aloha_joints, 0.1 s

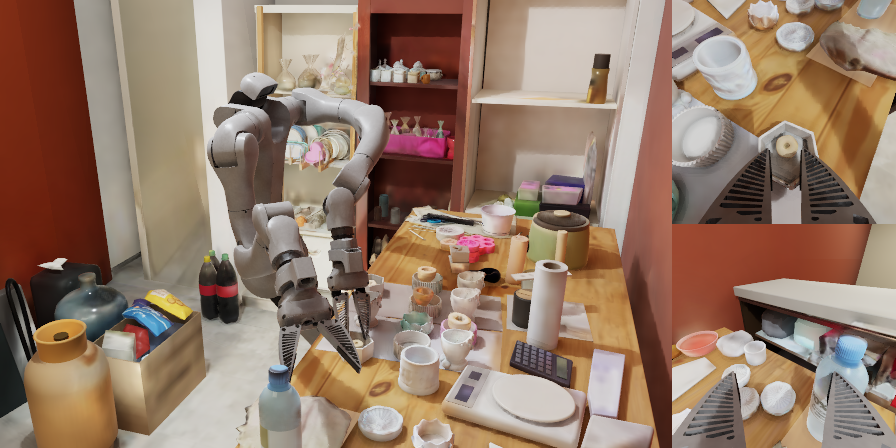R joints -76 -2 48 -133 -5 -76 -3, 178 -737 202, 52 -73 -44, -81 -58 0, 119. L joints -6 -17 113 -80 -130 26 39, 127 -342 50, 26 -43 -87, -85 -52 0, 38. Base. Camera 477 -1609 821, -28 90 -34, 95 30 0
[-0.112, -0.289, 1.970, -1.398, -2.276, 0.462, 0.673, 0.32, -1.330, -0.042, 0.841, -2.322, -0.083, -1.326, -0.050, 0.99, 0.000, 0.000, 0.000]

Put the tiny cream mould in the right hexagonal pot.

[-0.117, -0.285, 1.960, -1.406, -2.276, 0.468, 0.673, 0.32, -1.330, -0.042, 0.841, -2.322, -0.083, -1.326, -0.050, 0.99, 0.000, 0.000, 0.000]
